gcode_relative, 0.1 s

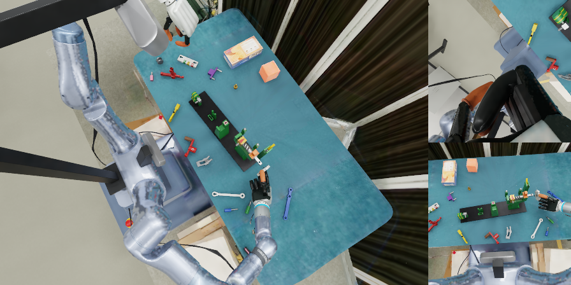R 419 -245 161, 72 60 34, 40 5 -92, 63, tips -43 83 126, -59 136 143, -43 77 79, -57 76 66, -73 78 56. L 334 305 401, -63 -4 -77, 58 -69 -44, 12, tips 11 97 114, 35 116 139, 30 83 80, 44 81 69, 59 84 56. Camera 197 -224 1051, 12 20 -97, 87 -50 0

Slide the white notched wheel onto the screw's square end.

T1 G91 G1 X0.8 Y2.9 Z-0.9 A0.0 B0.0 C0.0 S17.4
T2 G91 G1 X0.0 Y0.0 Z0.0 A0.0 B0.0 C0.0 S17.7
